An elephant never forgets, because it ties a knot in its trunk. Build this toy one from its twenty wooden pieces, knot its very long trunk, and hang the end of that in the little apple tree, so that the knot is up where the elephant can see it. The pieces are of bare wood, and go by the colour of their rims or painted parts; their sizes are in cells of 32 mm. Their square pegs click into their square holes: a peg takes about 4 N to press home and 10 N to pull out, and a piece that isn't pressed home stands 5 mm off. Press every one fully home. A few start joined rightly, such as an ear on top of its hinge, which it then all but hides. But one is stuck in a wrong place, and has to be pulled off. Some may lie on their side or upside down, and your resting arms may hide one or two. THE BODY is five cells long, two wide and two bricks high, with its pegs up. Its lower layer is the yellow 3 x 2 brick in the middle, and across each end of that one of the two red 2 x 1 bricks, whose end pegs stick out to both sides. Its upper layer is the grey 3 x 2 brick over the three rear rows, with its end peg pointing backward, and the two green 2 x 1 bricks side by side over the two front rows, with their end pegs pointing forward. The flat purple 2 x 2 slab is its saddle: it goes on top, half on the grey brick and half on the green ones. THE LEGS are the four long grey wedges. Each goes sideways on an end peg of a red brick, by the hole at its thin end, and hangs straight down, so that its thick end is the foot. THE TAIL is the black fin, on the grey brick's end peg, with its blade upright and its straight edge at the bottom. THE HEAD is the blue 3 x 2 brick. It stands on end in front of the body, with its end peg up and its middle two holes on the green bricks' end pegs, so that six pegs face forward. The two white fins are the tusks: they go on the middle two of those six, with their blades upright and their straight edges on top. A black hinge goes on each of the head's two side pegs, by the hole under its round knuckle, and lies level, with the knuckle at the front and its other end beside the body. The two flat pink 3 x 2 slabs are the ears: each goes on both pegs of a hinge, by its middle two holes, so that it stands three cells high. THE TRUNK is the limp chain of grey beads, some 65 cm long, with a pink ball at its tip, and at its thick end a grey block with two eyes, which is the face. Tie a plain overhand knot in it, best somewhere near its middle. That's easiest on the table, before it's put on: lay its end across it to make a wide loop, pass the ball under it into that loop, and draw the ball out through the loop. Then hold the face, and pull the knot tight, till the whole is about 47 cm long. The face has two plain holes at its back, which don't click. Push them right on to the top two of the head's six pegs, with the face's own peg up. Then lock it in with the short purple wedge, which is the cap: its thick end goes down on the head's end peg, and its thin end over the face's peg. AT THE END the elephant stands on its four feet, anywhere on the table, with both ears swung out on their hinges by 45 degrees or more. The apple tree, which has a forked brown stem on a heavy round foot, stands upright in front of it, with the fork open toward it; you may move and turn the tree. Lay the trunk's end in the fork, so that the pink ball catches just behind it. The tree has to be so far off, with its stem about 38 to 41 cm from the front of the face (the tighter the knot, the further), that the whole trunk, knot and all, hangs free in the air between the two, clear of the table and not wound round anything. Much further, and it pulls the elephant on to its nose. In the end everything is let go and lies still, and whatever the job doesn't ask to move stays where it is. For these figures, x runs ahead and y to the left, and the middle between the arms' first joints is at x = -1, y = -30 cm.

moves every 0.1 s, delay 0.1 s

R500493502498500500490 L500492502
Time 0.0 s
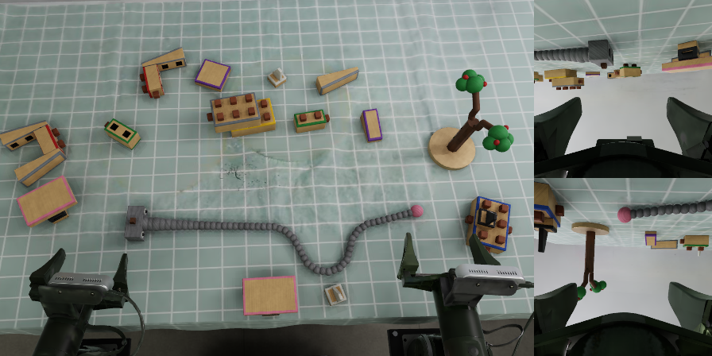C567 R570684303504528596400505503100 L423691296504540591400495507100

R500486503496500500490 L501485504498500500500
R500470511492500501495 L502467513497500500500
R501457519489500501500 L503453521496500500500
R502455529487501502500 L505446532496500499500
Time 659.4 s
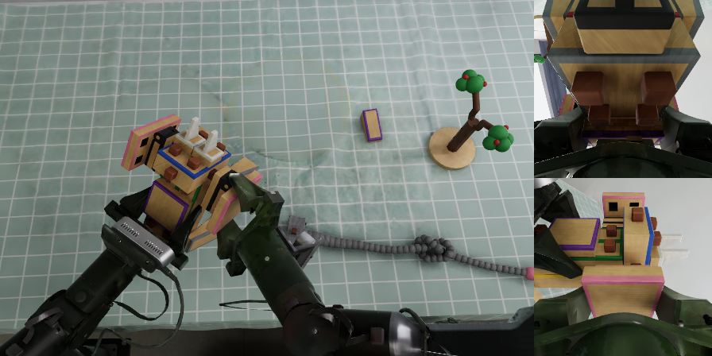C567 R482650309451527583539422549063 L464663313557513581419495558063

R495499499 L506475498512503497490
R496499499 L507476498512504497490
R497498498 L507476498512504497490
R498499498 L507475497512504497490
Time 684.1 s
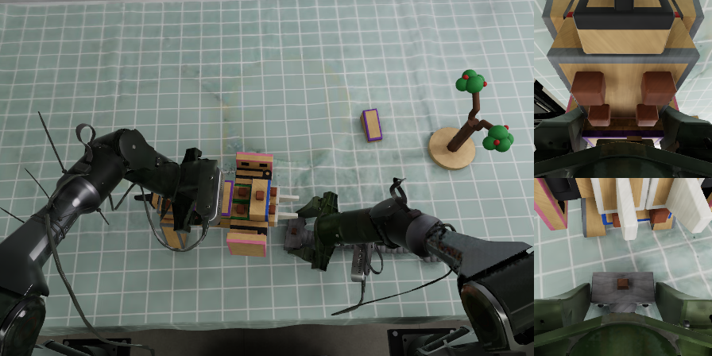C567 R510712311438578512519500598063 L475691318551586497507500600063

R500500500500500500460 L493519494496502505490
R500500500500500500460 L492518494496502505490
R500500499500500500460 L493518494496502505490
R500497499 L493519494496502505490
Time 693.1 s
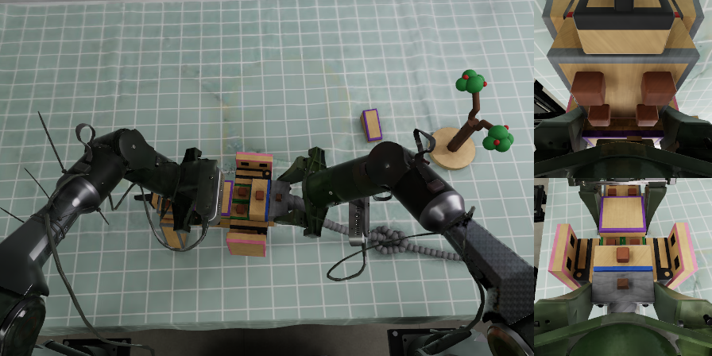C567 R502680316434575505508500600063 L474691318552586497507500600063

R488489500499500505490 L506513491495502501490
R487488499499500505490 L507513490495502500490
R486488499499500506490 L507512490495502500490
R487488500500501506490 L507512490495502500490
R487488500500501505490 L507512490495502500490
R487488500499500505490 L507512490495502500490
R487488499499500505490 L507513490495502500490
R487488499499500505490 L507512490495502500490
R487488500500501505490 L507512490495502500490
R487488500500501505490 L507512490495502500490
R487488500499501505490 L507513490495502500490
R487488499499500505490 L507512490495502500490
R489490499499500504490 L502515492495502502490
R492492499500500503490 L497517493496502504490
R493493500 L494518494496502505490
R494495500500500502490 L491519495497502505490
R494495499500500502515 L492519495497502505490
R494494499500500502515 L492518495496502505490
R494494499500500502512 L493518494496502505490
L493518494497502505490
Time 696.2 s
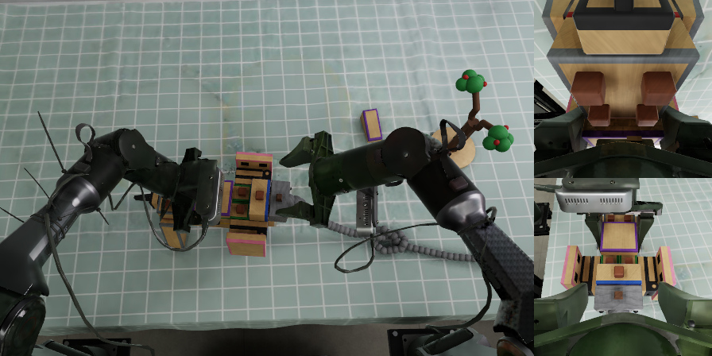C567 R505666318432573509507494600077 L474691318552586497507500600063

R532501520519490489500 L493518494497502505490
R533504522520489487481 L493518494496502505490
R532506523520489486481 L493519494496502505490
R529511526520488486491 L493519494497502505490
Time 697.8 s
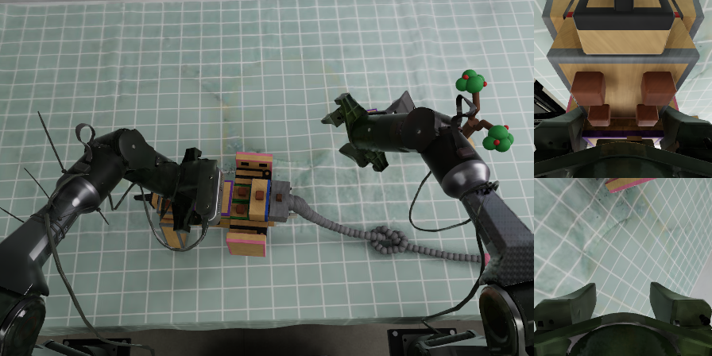C567 R528680350457579543445439557059 L474691318552586497507500600063

R527526518512486479500 L493518494497502505490
R528526517512486478500 L493519494496502505490
R528526517511486478500 L493519495496502505490
R528525516510486478500 L493518495497502505490
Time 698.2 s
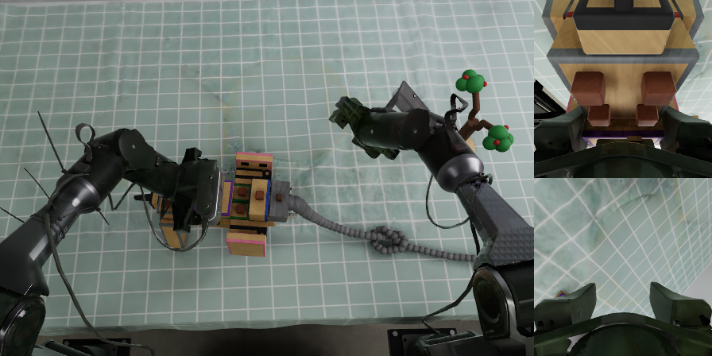C567 R533686357465580549427444538059 L474691318552586497507500600063

R527524515510485478500 L493518494497502505490
R527523514509485478500 L493519494496502505490
R527523513509485477500 L492519495496502505490
R527523512508485477500 L493518494497502505490
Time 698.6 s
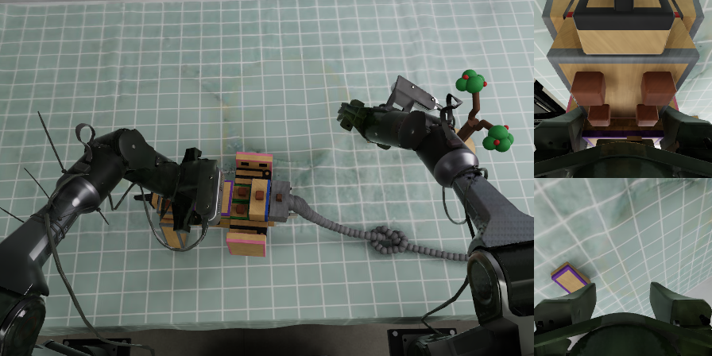C567 R539691362472579555412456520059 L474691318552586497507500600063

R527523512508485477500 L493518494497502505490
R525521510507486478500 L493519494496502505490
R523519509506487479500 L493519494496502505490
R520517506505489483500 L493518495497502505490
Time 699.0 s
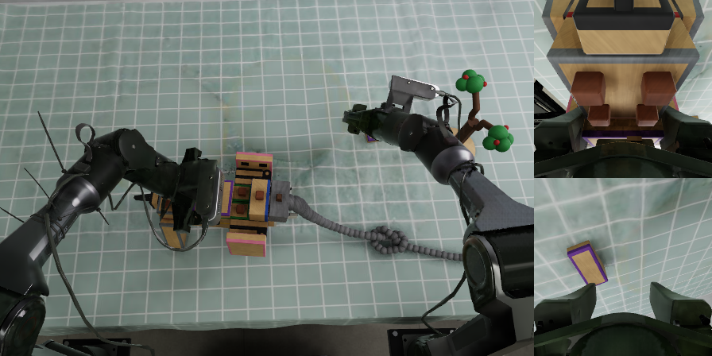C567 R545696367481578560403476500059 L474691318552586497507500600063

R518515504504491485500 L493518494497502505490
R516514503502492487500 L493519494496502505490
R515513503502494488500 L493519495496502505490
R515513502502493488500 L492519495497502505490
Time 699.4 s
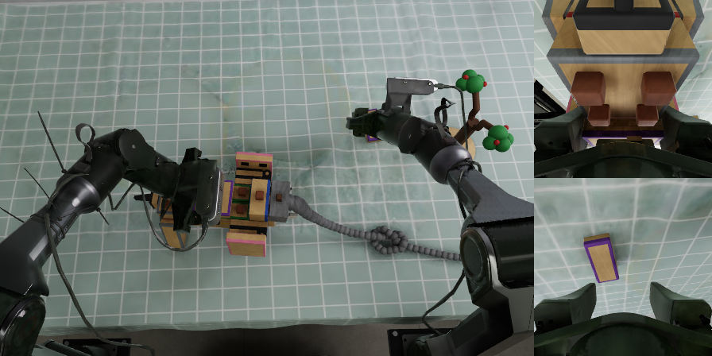C567 R548699369484577562401486492059 L474691318552586497507500600063

R513511502501494490500 L493518494497502505490
R513511501501495490500 L493518494496502505490
R513512501501495491500 L493518494496502505490
R511510500500496492500 L493519495497502505490
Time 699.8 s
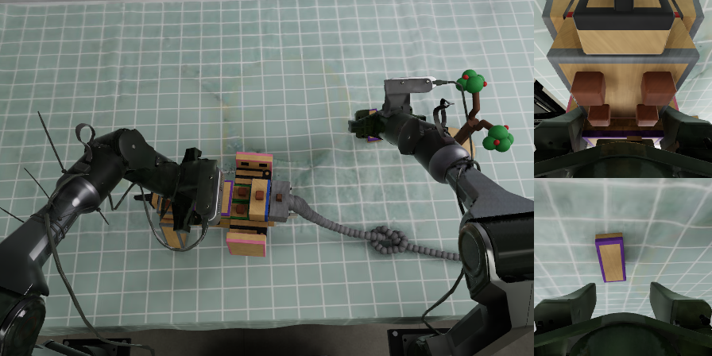C567 R550700370487576564401494486059 L474691318552586497507500600063

R510509498499497494500 L493519494496502505490
R508508497499499496500 L493518494496502505490
R507508498499499497500 L493518495497502505490
R507508498499499497500 L493518494497502505490
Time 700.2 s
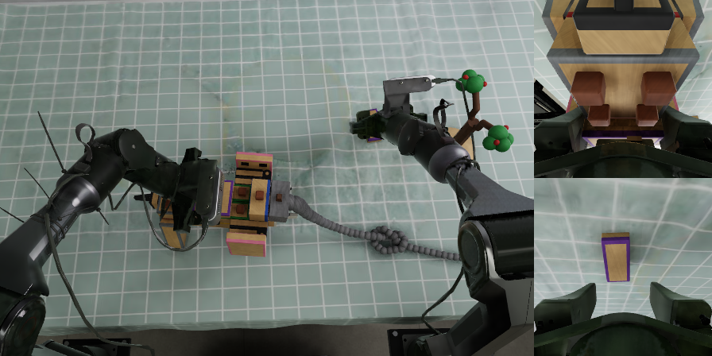C567 R551700371488576564401498484059 L474691318552586497507500600063

R507508498499499497500 L493518495496502505490
R508508498 L492518495496502505490
R508508497 L493518495497502505490
R507507497 L493518494497502505490
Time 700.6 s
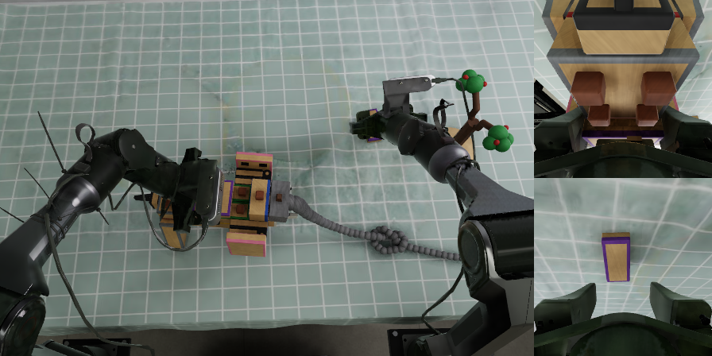C567 R551700371487576564401498483059 L474691318552586497507500600063

R507508497 L493519494496502505490
R507507498 L493519495496502505490
R507507497 L493518494497502505490
R507508497 L493518494497502505490
R507508497 L493519494496502505490
R507507498 L493519495496502505490
R507507498 L492518495497502505490
R507507498 L493519494496502505490
R507507498 L493519494496502505490
R507507498 L493518494497502505490
R507507498 L493518494497502505490
R507507498 L493519494496502505490
R506506498 L493519495496502505490
R504505498 L493518495497502505490
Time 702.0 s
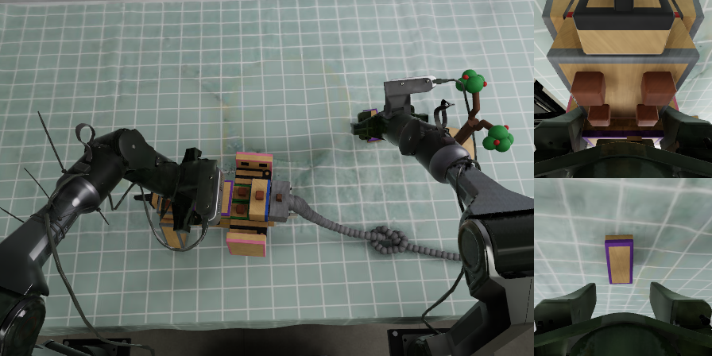C567 R552701371488576564401499483059 L474691318552586497507500600063

R502503499 L493518494497502505490
L493519494496502505490
L493519495496502505490
L493518495497502505490
R500504501 L493518494497502505490
R500507502 L493519494496502505490
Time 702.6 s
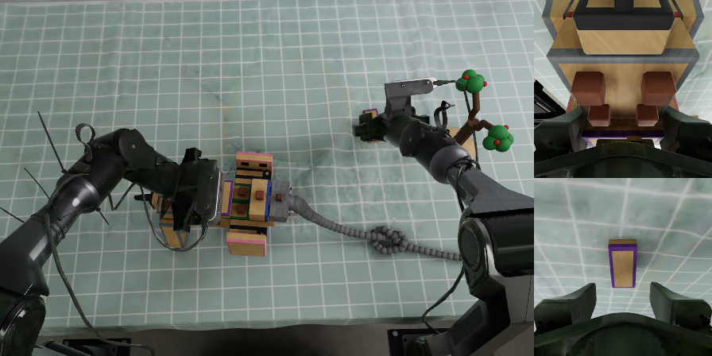C567 R553702370489576564401500483059 L474691318552586497507500600063

R499512504 L492519495496502505490
R499514505 L492518495497502505490
R498512504 L493518494497502505490
R498510504 L493519494496502505490
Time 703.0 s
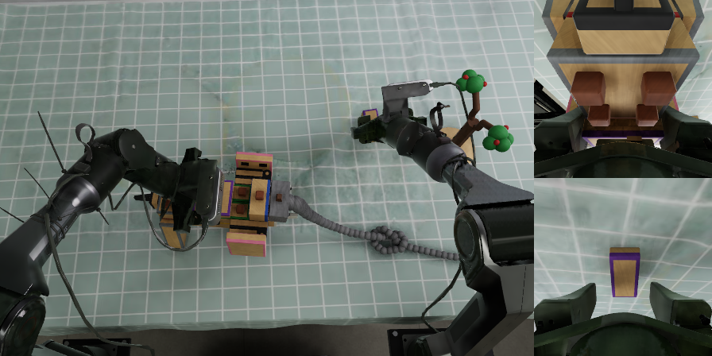C567 R553707372489577563402501482059 L474691318552586497507500600063

R498508504 L493518494496502505490
R498507504 L493518494497502505490
R497504503 L493519494496502505490
R497504504 L493519494496502505490
